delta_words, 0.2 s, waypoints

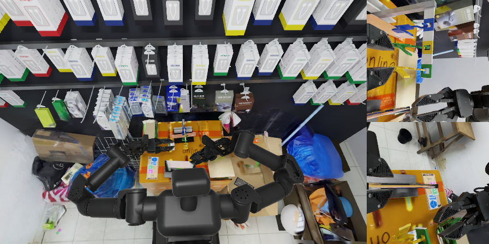R 58 1116 361, -74 65 -14, 5 26 96, 22. L -66 1127 460, 95 26 18, 19 0 -98, 30. Camera 1275, 0 88 48, 100 0 0

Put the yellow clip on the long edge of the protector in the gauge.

R tipaway 0 open 1 L right 0 open 1
